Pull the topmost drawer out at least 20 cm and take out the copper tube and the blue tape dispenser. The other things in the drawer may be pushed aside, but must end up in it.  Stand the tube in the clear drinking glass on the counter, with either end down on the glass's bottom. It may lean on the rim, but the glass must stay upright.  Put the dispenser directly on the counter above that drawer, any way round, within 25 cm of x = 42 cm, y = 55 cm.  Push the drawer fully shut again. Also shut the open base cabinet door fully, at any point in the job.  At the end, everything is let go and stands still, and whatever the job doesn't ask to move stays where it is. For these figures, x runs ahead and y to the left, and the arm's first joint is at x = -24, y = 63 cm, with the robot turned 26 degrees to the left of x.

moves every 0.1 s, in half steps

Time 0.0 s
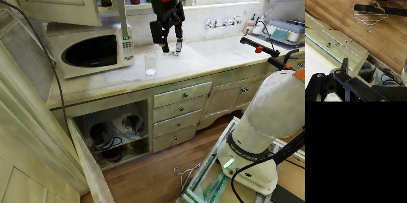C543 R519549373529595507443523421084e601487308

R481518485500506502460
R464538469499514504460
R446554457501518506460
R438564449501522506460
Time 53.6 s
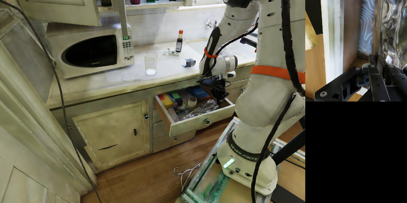C543 R609659421522593470461536585006e577502374

R466364513505498489494
R466364513508494492494
R462360512512490494494
R455346516513488495494
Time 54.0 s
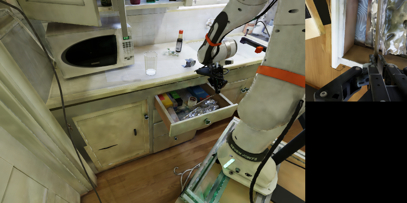C543 R603641428527593476457534584006e579493361

R446332520515486495494
R444326520517486496494
R446324522517486496494
R447326525517486496494
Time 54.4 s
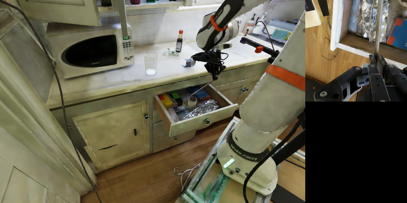C543 R595619434529595487449527582006e586487346

R447328525517484496494
R449332527520484494494
R442338528522480493494
R438344529524478493494
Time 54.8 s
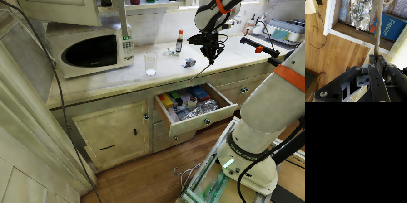C543 R585597441530595500440519578006e592485335

R432356529527476492494
R428368529527474492494
R426384526529472490494
R425398524529470490494
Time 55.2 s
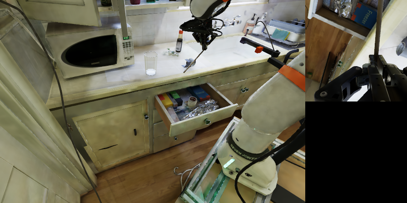C543 R572579448530594518428510569006e595484328

R428414520531470491494
R427424522530472493494
R447442515526480496494
R447450515525478498494
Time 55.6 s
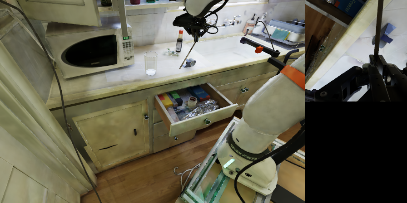C543 R560570452529589534418504558006e595484326

R443450518530476497494
R455460510525482498494
R447460506525480498494
R439458508527476498494
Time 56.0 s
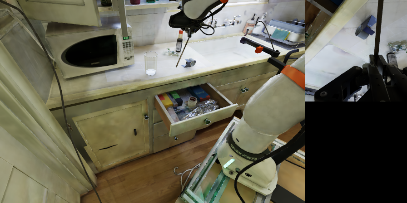C543 R551565456525584548411500547006e595484325

R454462506525482500494
R448460504527480500494
R441458507529476498494
R452462503525482500494
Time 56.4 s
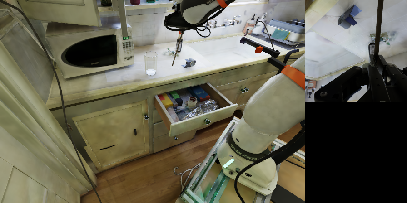C543 R541561460519578560406496534006e594484325

R446460504525480500494
R439456508527476500494
R451462507525482500494
R446464510525480500494
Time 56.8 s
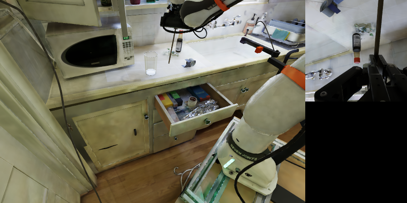C543 R532556462511571570402495521006e594484325

R437462514527476500494
R450468513522482501494
R443464518525480500494
R435458522529476500494
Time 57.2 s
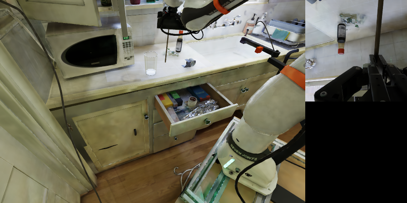C543 R522553463502563578400494508006e593484326

R448460523524482501494
R441456525526480502494
R434452530529476500494
R445456526524482501494
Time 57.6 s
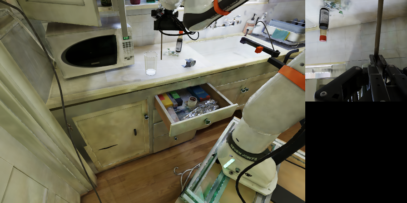C543 R513549466492554584400496494006e590484328

R442456528524480501494
R442456528524480501494
R440454527524480501494
R458462523518488504494
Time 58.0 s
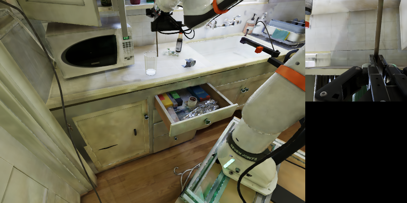C543 R505546468484546587402498483006e587484331

R463464520516490504494
R467464519516490504494
R469464518516490504494
R472464516513490505494
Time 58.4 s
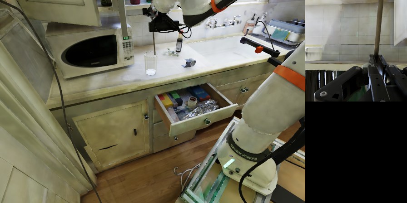C543 R500544470479541589403500477006e585485334

R476466515511492505494
R478466514511492505494
R479466512511492505494
R479466512511492505494
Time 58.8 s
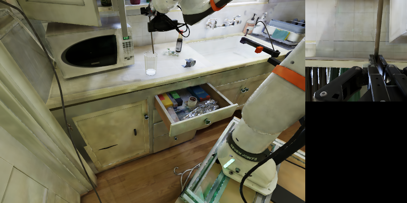C543 R497543471475539589404501473006e583485335

R483468511511494505494
R488470508509496506494
R492472506507498506494
R495474505505500505494
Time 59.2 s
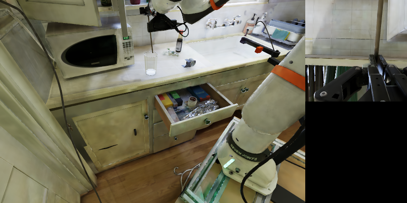C543 R495543472474537589404502471006e583485336

R497474503505500505494
R497474503505500505494
R498476502505500505494
R498482500
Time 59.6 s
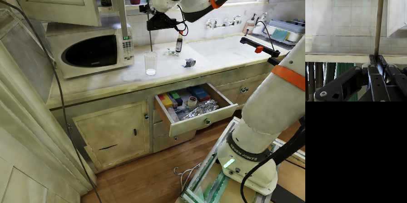C543 R495540473473535590404501471006e583485336

R500490498
R501496496
R501498496
R501498494
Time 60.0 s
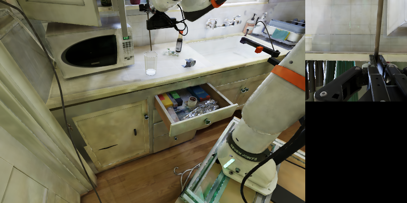C543 R495539473473534590404500471006e583485336

R501498496
R503500497
R503500497
R505502497
R505502497
R504504499
R504504499
R504504499
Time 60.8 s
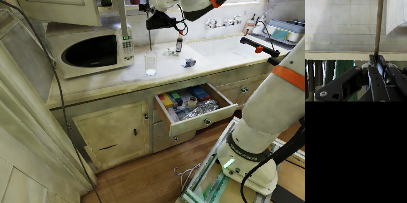C543 R495539472473534590404500471006e583485336

R504502499
hold
hold
hold
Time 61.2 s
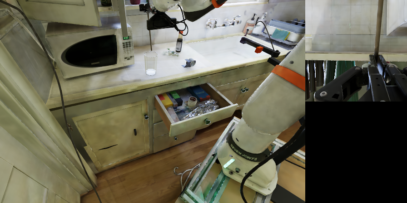C543 R495539472473534590404500471006e583485336

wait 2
R500528500
R500556500
R500580500
R499594504
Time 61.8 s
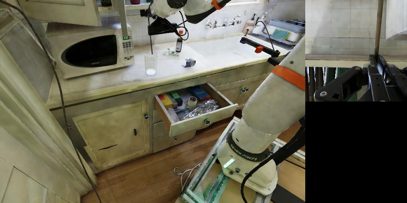C543 R496546471472534590405501470006e583485337

R497598505
R494598507
R494568509
R494562509
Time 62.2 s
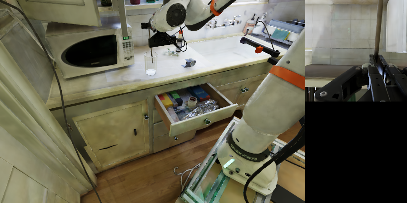C543 R496559470473535590404501470006e580486340

R494554509
R494554509
R494544509
R494540509
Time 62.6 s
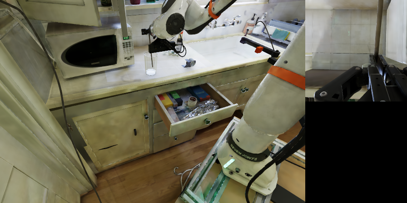C543 R496566470473535590404500471006e578486342

R494534509
R494532509
R494530507
R494528507
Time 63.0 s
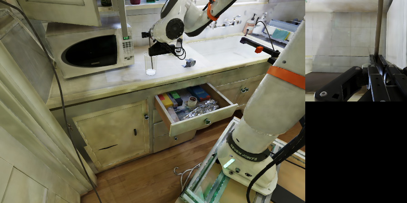C543 R496569470473535590404500471006e577487343

R494528507
R494528507
R494526507
R492520508
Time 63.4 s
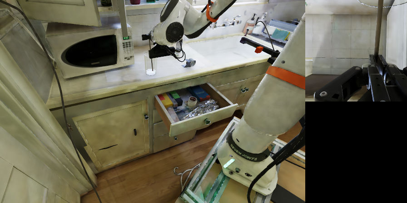C543 R496572470473535590404500471006e576487344

R492514508
R492510508
R492508508
R492508508
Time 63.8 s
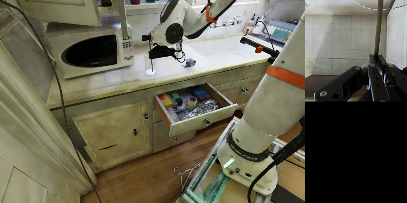C543 R496573471473535590404500471006e575487344

R492508506
R493504505
R493502505
R495498505
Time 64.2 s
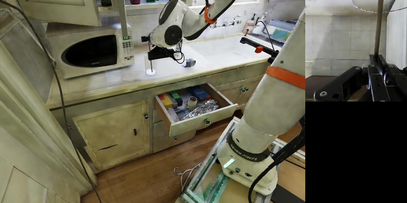C543 R496574471473534590404500471006e574488345

R499496506
R501498504
hold
hold
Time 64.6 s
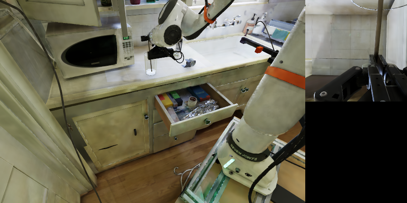C543 R495574471473534590404500471006e574488345

hold
hold
hold
hold
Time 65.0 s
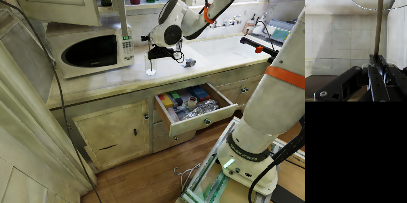C543 R495574472473534590404500471006e574488345

R500500498498500500519
R500500498498500500519
R500500498498500500518
R500500498498500500510
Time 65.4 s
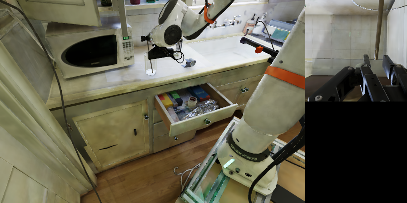C543 R495574472473534590404500471024e574488345

hold
hold
R511494472
R519488443
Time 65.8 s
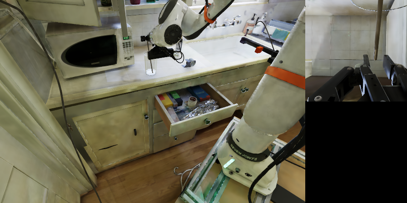C543 R495574471473535590404500471025e575488344

R529482416
R538476396
R548480388501502496500
R555486385500504492500
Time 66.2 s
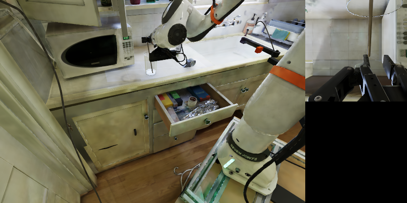C543 R497573459472537589405499470025e580485337

R559500388496506489500
R560512393493506484500
R560528399490508481500
R561540405486508478500
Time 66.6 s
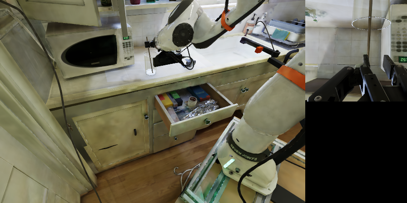C543 R502575445476544587404502472025e588484328

R562550410485508476500
R563554414483508476500
R564556416483510476500
R566556419483510474500
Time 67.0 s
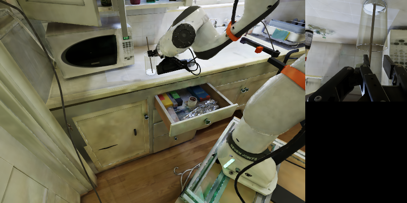C543 R507583434483555582404509474025e591484322

R565556421483510474500
R567556421484510472500
R568558419482508471500
R566558417482508471500
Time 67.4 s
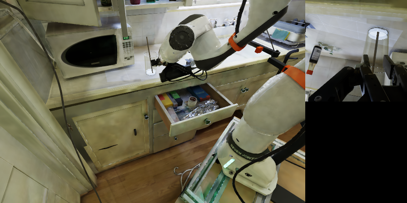C543 R513592423492565576404516476025e594485318

R564558416482508473500
R565558414482508473500
R565558414482508471500
R565560414482508471500
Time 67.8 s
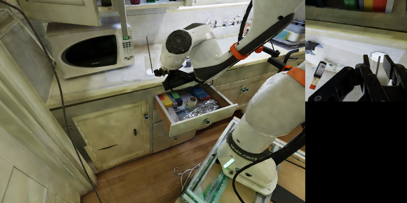C543 R519600413502573569406524477025e596485315

R564560416480508471500
R564560416480508471500
R566560417480506471500
R564560416478506470500
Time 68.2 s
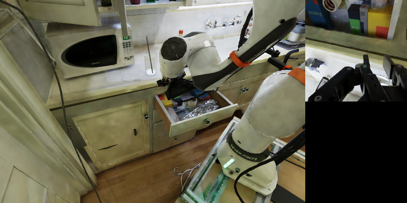C543 R525609402512579561408532477025e597485315

R565562414478506470500
R564562416478508470500
R564564416478508470500
R564566416476506470500
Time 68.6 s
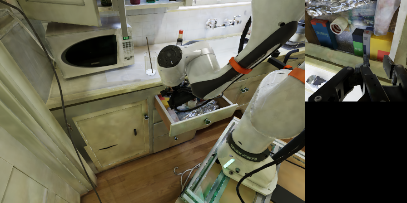C543 R530617391522583552411538476025e596485317

R564566416476506470500
R564566416475506467500
R562568418477506468500
R562572420477506468500
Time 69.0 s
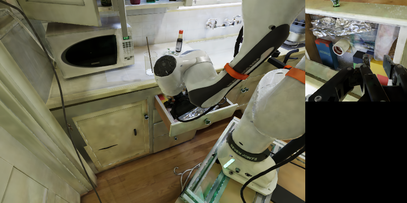C543 R536626380531586541414544474025e592484321

R557578429480506471500
R556584435482506473500
R549592448485506476500
R539600454488506481500
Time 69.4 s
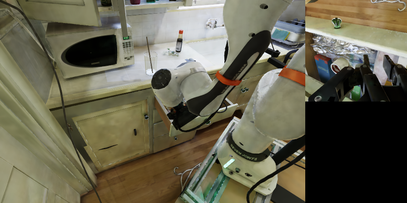C543 R541637372540586533418549471025e581485327

R528606467493504486500
R523610481496504489500
R521612488500504492500
R520614494500504492500
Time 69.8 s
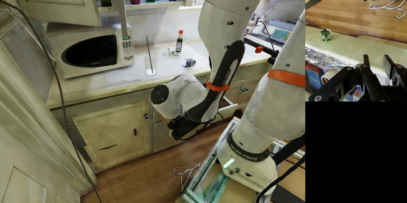C543 R542651368541586532419550470025e566488338

R515592516504502493500
R508572535508500492500
R503546550512498494500
R500526555513496495500
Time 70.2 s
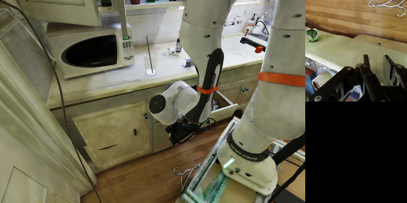C543 R541660372542585533420551470025e554495347

R497512567517494496500
R490502586521490497500
R481496610525488498500
R475494628530486497500
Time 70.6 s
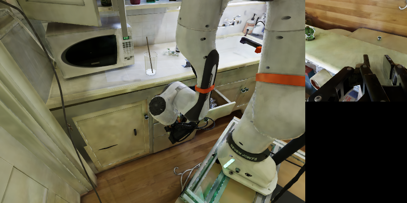C543 R539662378539583539420552469025e551497350

R471492637531486497500
R470492641531484497500
R468490640532484495500
R468490638532484495500
